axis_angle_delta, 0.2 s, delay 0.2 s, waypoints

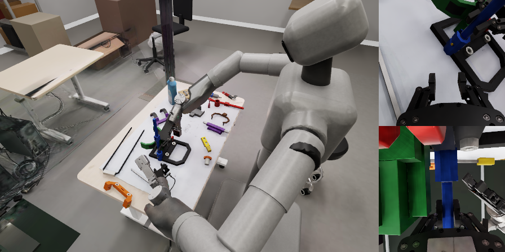R 509 99 92, 5 87 -50, -100 7 1, 14. L 456 187 61, 55 -67 -50, -51 -74 44, 31. Camera 95 614 844, 32 -65 -69, -90 -44 0

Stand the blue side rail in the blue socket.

right position: 0.4 0.0 -0.1; rotation: -0.09 -0.05 0.99 5.3; gripper: 0.0
left position: 0.0 0.0 0.0; rotation: 0.15 0.96 -0.23 0.2; gripper: 3.1
